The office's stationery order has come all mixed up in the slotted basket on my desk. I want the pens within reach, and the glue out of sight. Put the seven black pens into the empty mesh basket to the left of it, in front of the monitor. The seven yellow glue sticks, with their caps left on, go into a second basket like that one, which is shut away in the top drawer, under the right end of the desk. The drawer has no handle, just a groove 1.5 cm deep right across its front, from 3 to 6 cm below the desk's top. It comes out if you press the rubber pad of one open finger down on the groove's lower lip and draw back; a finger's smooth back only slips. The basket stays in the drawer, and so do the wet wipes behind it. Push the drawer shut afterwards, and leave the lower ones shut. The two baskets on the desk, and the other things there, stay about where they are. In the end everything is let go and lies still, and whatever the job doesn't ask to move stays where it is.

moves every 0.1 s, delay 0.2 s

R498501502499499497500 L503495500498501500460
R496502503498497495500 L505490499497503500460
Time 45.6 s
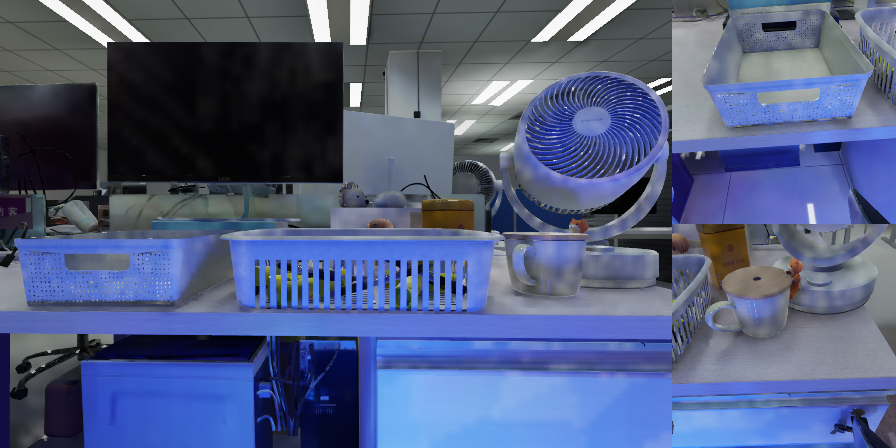C501 R572503323504525597600504495088 L425504321506527596599506492088

R491502507496494488500 L512477501493505501460
R485503511495491482500 L519469504489508501475
R478505516494487474500 L528461516486511502488
R473506520495484469500 L534460525483512503500
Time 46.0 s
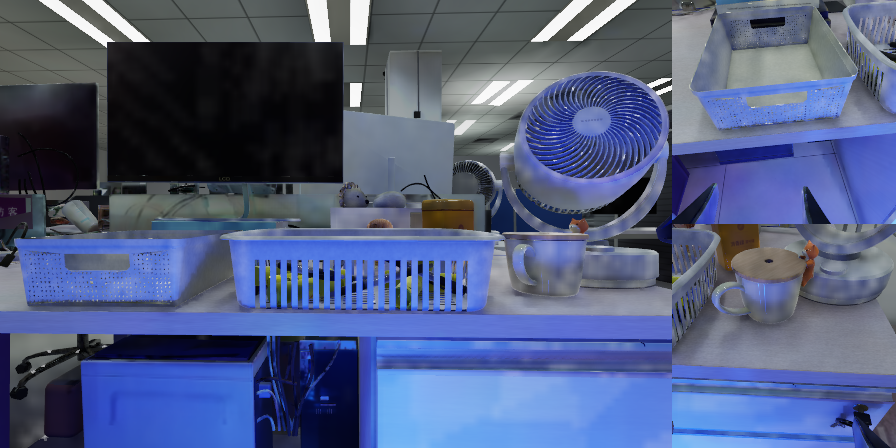C501 R567508325499534594600491504088 L429496322513536592599506484033

R468512521496481466500 L543465535483513503500
R465515520497479465500 L547471540483512504500
R462519518499479465500 L551479542484511504500
R461521517500479465500 L552482542485510505500
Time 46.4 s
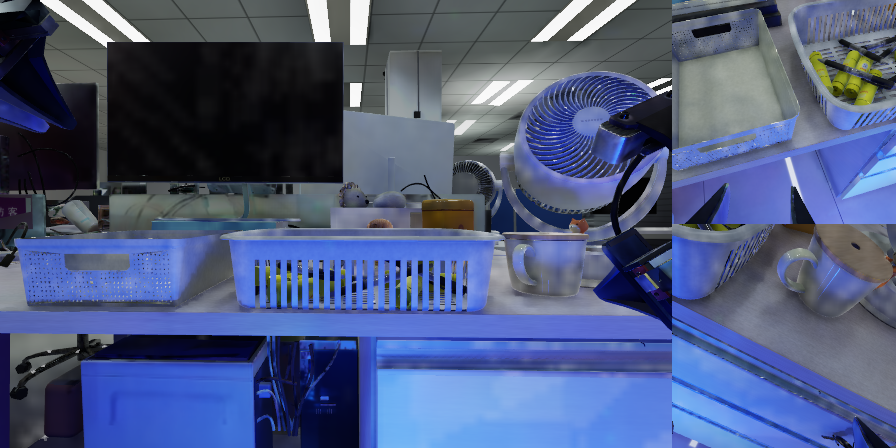C501 R557516329493547588586458529088 L443483333524554581595504468030

R463525516502481467500 L554489540486510505500
R464529516503483469500 L555495537487509505500
R467534514504485471500 L559506533487509506500
R469537512505487472500 L561512530487509506500
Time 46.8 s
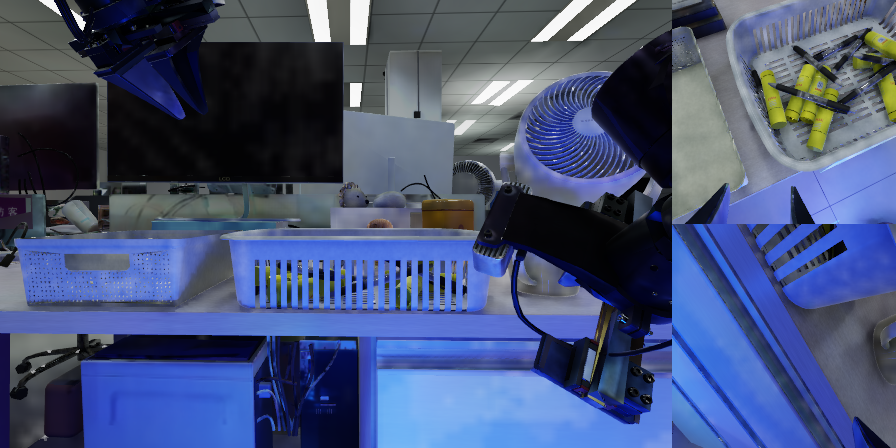C501 R542529334492555583547429552088 L464477351531570565589503454030

R476535506505489477500 L554519522488508506500
R482532502504491480500 L545521515490507505500
R490521501503494487500 L530516507493505504500
R495513500503497491500 L519511503495503503500
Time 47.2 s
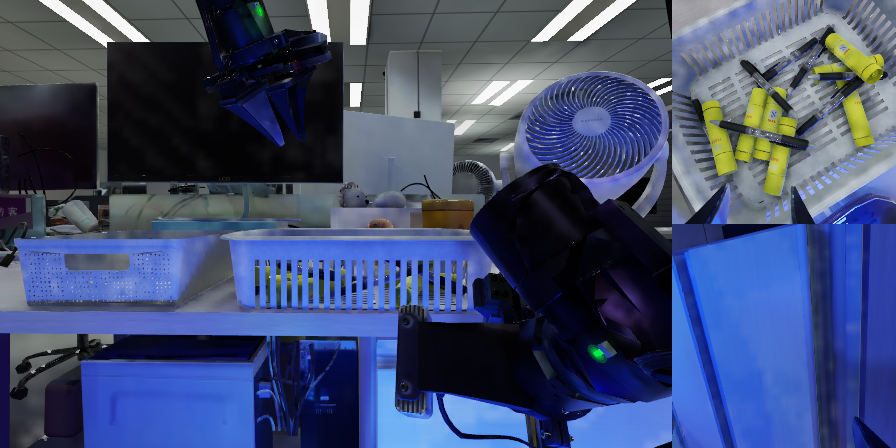C501 R531545336495555583510417556088 L487482364533581549583501444030

R499504500503499496500 L508503500
L502500499
R502498501 L500498498
R502499500 L500498498
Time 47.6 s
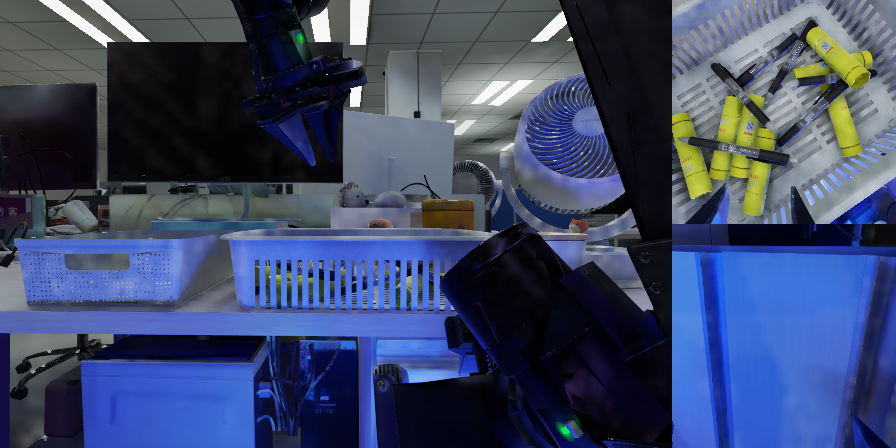C501 R529550336496554584498416554088 L494487366532585543580500441030

R502500500 L500498498
L500499498
hold
hold
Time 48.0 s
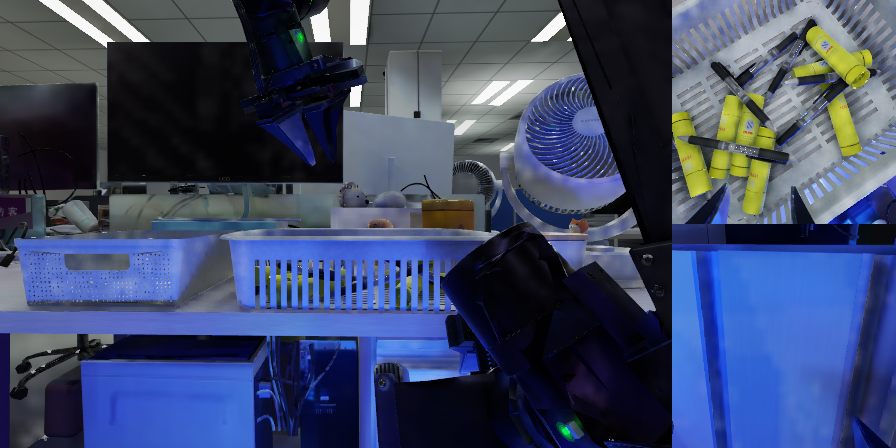C501 R529550336497553585498415553088 L494487365532585543580500441030

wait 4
R501500506 L499500501499497499500
R501500512 L499500501498493498500
R501501518 L499504502494485497500
R500503521 L499509503490478495500
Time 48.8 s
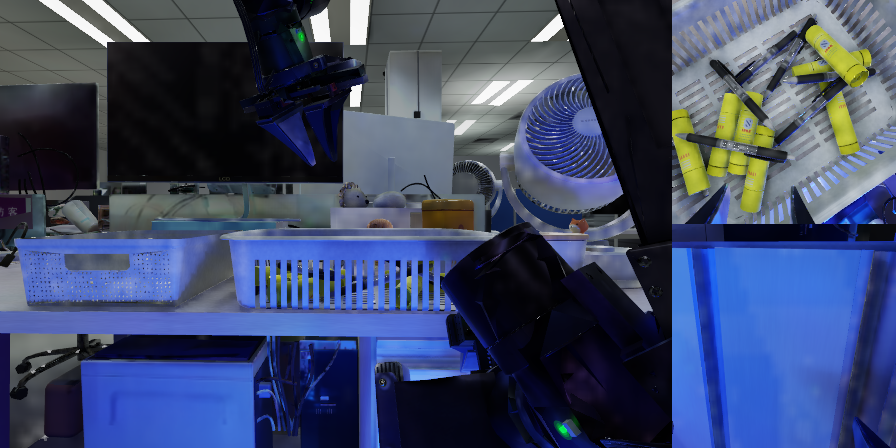C501 R530550338498552585499415552088 L494486365531585543583498444030

R499504516 L498516503487468493500
R499504509 L496519503485460493500
R498509502 L496519503485455492500
R498513501 L495520502486453492500
